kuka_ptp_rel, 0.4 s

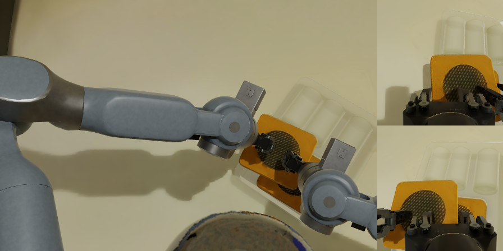R joints -8 27 -53 131 119 8 72, 404 -195 101, 53 -1 -85, -32 -93 -19, 52. L joints -29 -69 79 -103 -141 18 -49, 442 -103 104, 26 -32 -91, -46 -87 17, 53. Camera 21 34 1128, 40 3 -91, 6 -100 0

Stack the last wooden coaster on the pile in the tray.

R: PTP_REL {A1 -2.83, A2 -6.72, A3 -1.04, A4 2.83, A5 -1.12, A6 3.92, A7 -0.74}
R: GRIP(50.6)
L: PTP_REL {A1 3.65, A2 -6.49, A3 -2.56, A4 3.01, A5 1.80, A6 1.81, A7 -1.92}
L: GRIP(50.5)
